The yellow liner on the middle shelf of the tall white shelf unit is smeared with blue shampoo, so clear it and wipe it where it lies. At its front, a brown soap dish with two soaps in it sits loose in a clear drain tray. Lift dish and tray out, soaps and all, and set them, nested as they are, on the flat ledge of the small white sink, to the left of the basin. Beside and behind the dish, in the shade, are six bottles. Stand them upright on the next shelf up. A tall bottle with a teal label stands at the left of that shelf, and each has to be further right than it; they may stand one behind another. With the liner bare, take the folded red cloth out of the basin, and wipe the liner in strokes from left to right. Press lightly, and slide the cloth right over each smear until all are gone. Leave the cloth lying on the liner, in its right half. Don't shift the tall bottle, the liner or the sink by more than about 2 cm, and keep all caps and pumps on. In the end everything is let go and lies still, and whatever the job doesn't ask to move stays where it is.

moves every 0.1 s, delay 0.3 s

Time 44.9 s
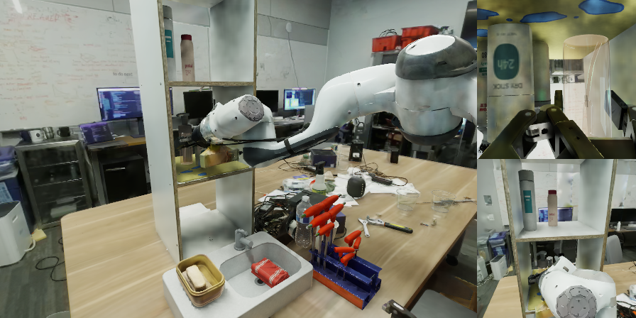C516 R448548452436542564428496431044e592503370

R586458458506524502490e547417422
R578447474506523501490
R570440484506520500490
R556434495504512498490
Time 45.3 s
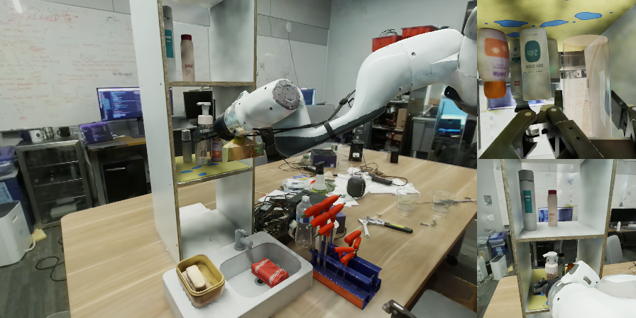C516 R469538438440541569423492437044e612488361

R544430503502505496490
R530426507502500494490
R521421509502497493490
R510416509503498492490e494478470
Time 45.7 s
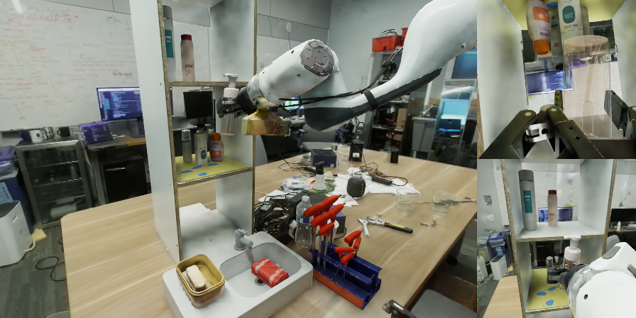C516 R487518434450538578414489450043e624473344

R503414507503500491490e489481478
R496424503504502491490
R494435501504504491490
R494460500504504492490
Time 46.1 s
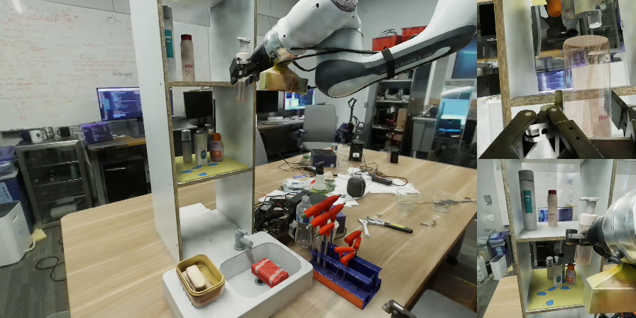C516 R495494438449541576415491448043e627468334

R495480500504504493490
R497493500503503495490
R498499500502503495490
R499499501502503496490
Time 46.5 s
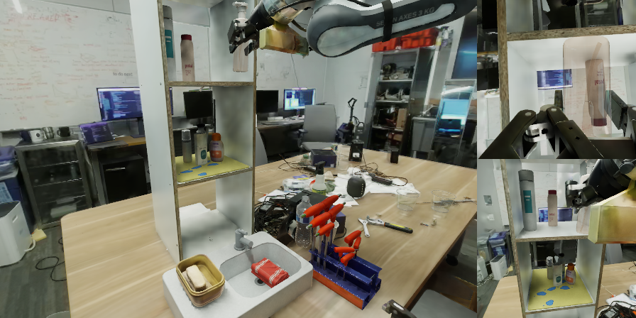C516 R494476438451542576415494448043e626466332

R499498501502503496490
R499498500502503497490
R499497500502503498490
R500498500
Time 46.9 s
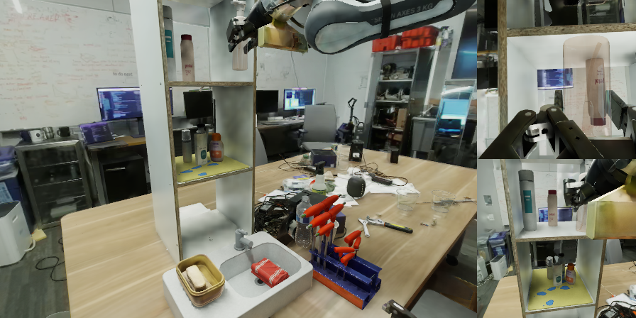C516 R494475438452543577415497448043e624465332

R502499500
R503500501
R504500501
R503500500
